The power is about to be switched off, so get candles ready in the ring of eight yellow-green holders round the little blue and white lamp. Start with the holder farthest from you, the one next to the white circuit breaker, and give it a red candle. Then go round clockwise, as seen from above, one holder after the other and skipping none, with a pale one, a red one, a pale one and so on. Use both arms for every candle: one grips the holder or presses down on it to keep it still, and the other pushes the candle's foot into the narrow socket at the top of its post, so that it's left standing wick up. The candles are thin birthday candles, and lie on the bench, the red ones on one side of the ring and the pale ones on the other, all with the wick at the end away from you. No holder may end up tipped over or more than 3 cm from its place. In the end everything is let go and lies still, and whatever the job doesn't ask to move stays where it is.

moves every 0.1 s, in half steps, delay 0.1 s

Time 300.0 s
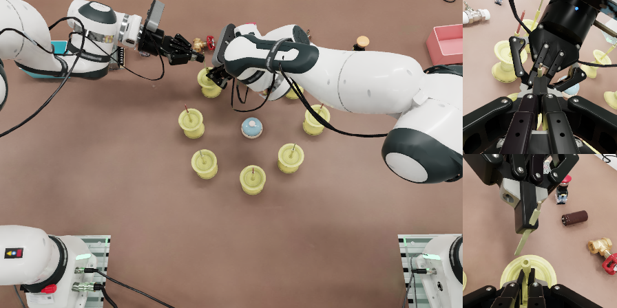C572 R478745397432571519526500596008e585642309 L476725398591539484500462408003e385622321

R500508500 L510512506
R500508500 L510510506
R500508500 L510506508
R500508500 L508502508
R500508500 L506500508
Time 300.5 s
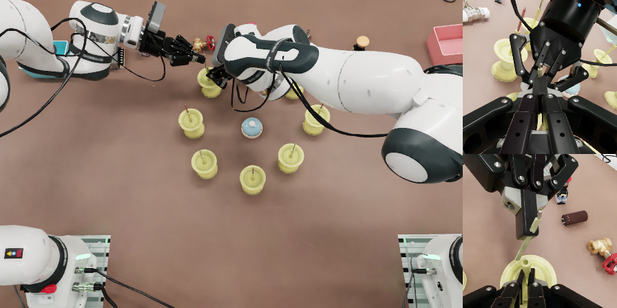C572 R478745397432571519526500596008e585642309 L477726398591539484500461408003e385623322

R500508500 L502500504
R500508500
R500508500
R500508500
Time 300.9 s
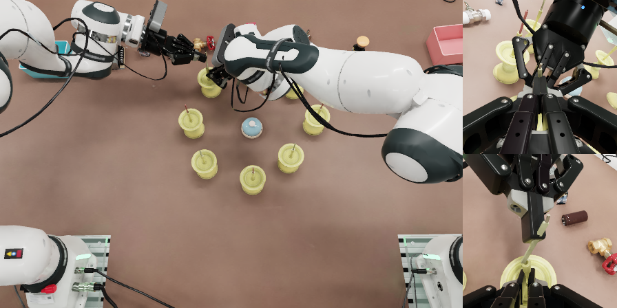C572 R478745397432571519526500596008e585642309 L477726399591539484500462408003e385624322

R500508500
R500508500
R500508500
R500508500
R500508500
R500508500
R502508500 L496502498
R502508500 L496504500
R502508500 L498506500
R502508500 L498508498
R502508500 L500510498
R502508500 L500512498
R502508500 L500512498
R502508500 L500512500
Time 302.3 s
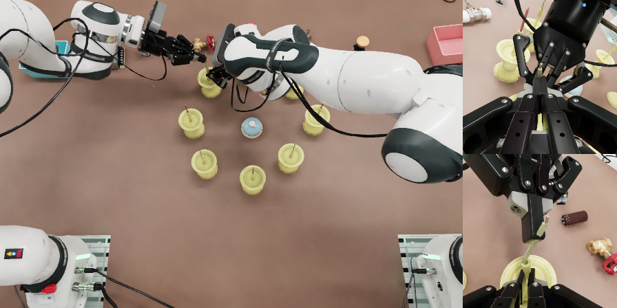C572 R478745397432571519526500596008e585642309 L477727399591539484500461408003e385624323

R502508500 L500510502
R502508500 L500510502
R500508500 L498510504
R502508500 L498510506
R502508500 L498512506
R502508500 L500512508
R502508500 L500512506
R502508500 L500512506
R502508500 L500512506
R502508500 L500510504
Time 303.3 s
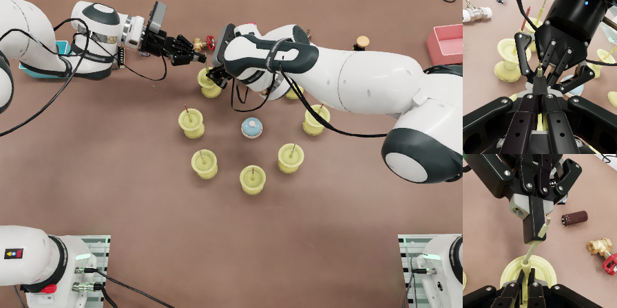C572 R478745397432571519526500596008e585642309 L477728399591539484500461408003e385625323

R502508500 L500510502
R502508498 L500508502
R502508498 L500506502
R502508498 L500506502
R502508498 L498506502
R500508498 L498504502
R500508498 L498504502
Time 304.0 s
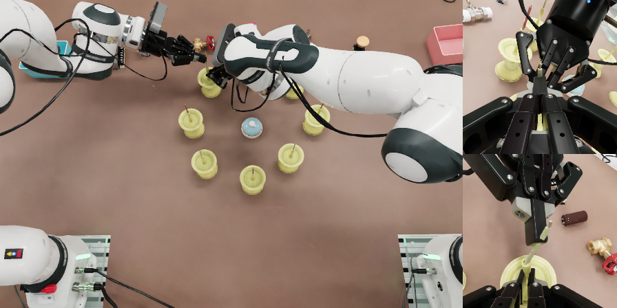C572 R478745397432571519526500596008e585642309 L477729400591538484500462408003e385626324

R500508498 L498504500
R500508498 L498504500
R500508498 L498504500
R500508498
R500508498
R500508498
R500508498
R500508498 L498504498510500500497
R500508498 L498506498520500500497
R500508496 L498506494528500501497
R500508496 L498508492534496501497
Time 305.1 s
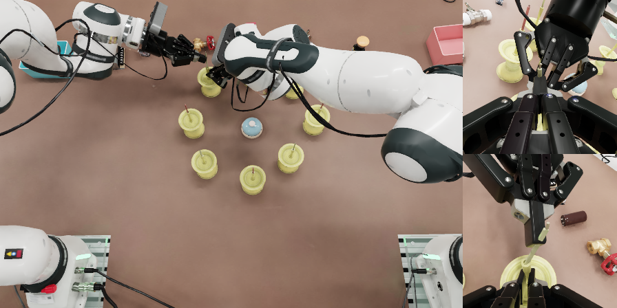C572 R478745397432571519526500596008e585642309 L477729400591538484497467406003e385626324

R500508494 L498510488536492503497
R500508494 L496510486538490503497
R498508492 L494510484538490505497
R498508490 L494510482538490503497
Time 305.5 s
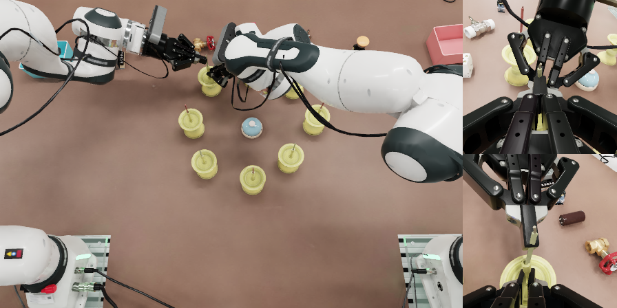C572 R478745398432571519527500596008e585642309 L478730399591539489495485401003e386624322

R498508490 L494508486526488503497
R498508490 L494510488516488504497
R498508490 L494508490506490504497
R498508490 L494508490502490504497
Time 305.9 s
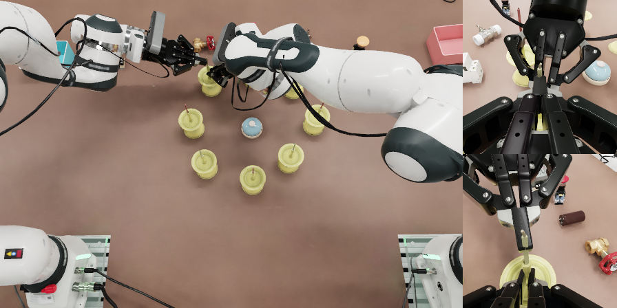C572 R478745398432571519527500596008e585642309 L478730398591541495495499400003e386621320

R498508490 L494508492500490502497
R498508490 L494508492500490502497
R498508490 L494508492500490502497
R498508490 L494508492500490502497
R498508490 L494508492500490502497
R498508490 L494508492500490502497
R498508490 L494508492500490502497
R498508490 L494508492500490502497
R498508490 L494508492500490502497
R498508490 L494508492500490502497
R498508490 L494508492500490502497
R498504494 L496504496500490502497
R498502498 L498502500500490502497
R498502498498500500524 L498502500500490502529
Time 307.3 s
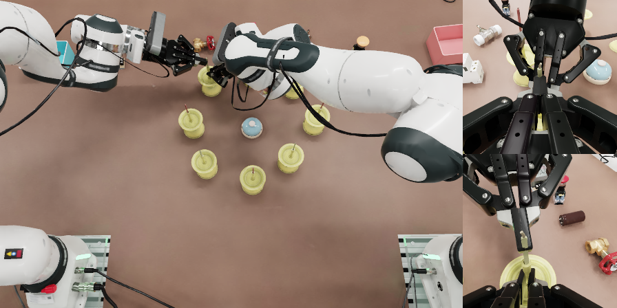C572 R478745398432571519527500596008e585642309 L478730398591541495495500400003e386621320

R498502498498500500524 L498502500500490502529
R498502496498500500524 L498502498500490502528
R498496500500502500515 L504492490498494498516
R496480504 L508482488498496496500
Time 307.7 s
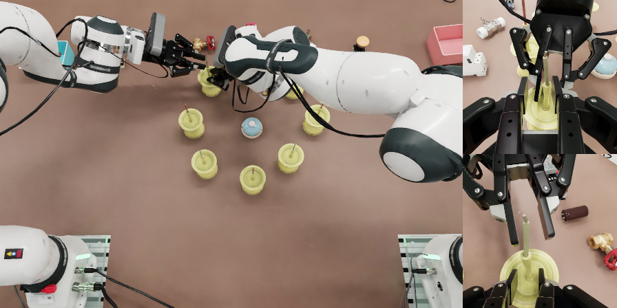C572 R479748397432571518526500596030e585643310 L477733400590543498498500400030e386622320

R500500500500500500500 L500500500500500500500
L500500500
hold
hold
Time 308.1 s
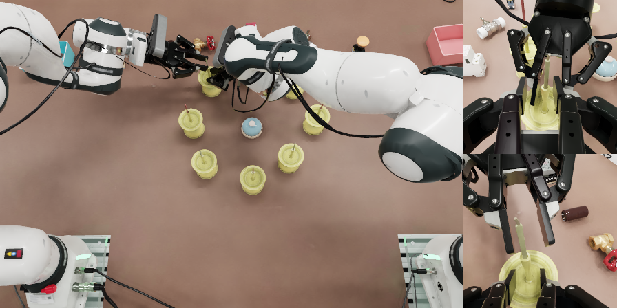C572 R478748397432571518526501596032e585644310 L478733399590543499499500400031e386621320

hold
R500492500 L498492498498500498500
R500484500 L496486496
R504470500 L488476494498500496500
R506456502502502502500 L480466492498500494500
R518426498 L458450491
R532394495 L438436489
R562356487 L412420488
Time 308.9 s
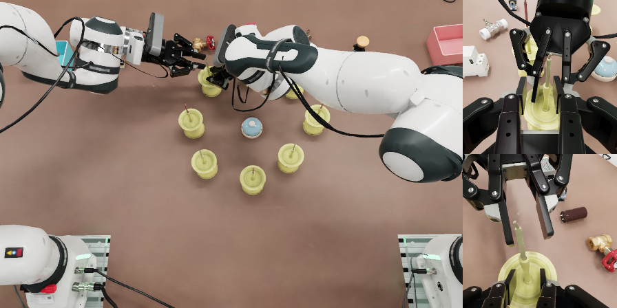C572 R478747398432571518526500596032e585644310 L476732400591543500500500400031e385621320

R589332478 L392408483
R625328467 L388408479
R651334458 L391412475494504504500
R677360452494498498500 L411426474494504504500
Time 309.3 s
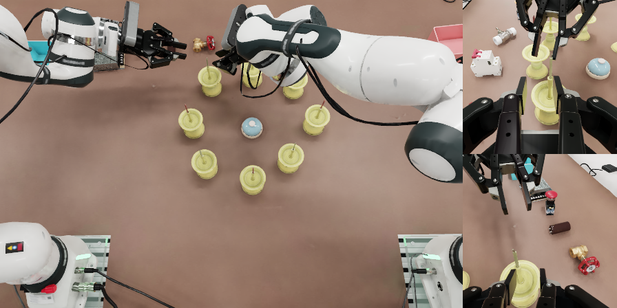C572 R485730400431570521528498596032e591631306 L464721402592540502501502400031e380615314

R691382448494498498500 L429436472492504504500
R701412449496496496500 L453454473492506504500
R703430449 L467468473492506504500
R703450449 L479480475492506504500
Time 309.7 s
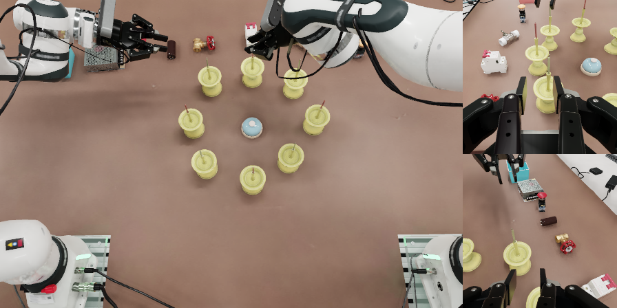C572 R512712400432570521528499596032e607611298 L452711401592540502501502400031e377609307

R701462449 L485486478492506504500
R695474451 L488490480492506504500
R689482452 L488490480492504502500
R669488456 L488490480492504502500
